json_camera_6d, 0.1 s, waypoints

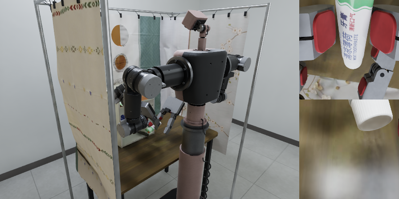R 74 221 1388, -51 85 -14, -65 -27 71, 106. L 34 197 1347, 39 66 64, -77 -15 62, 25. Camera 805, 0 -94 -34
{"right": {"position": [0.074, 0.221, 1.388], "rotation": [-0.570, -0.452, -0.686, -0.645, -0.270, 0.715], "gripper": 0.106}, "left": {"position": [0.034, 0.197, 1.347], "rotation": [-0.511, 0.735, -0.446, -0.766, -0.153, 0.625], "gripper": 0.025}}

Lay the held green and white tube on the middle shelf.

{"right": {"position": [0.074, 0.220, 1.388], "rotation": [-0.570, -0.452, -0.687, -0.645, -0.272, 0.714], "gripper": 0.106}, "left": {"position": [0.037, 0.218, 1.358], "rotation": [-0.544, 0.731, -0.411, -0.735, -0.179, 0.654], "gripper": 0.024}}
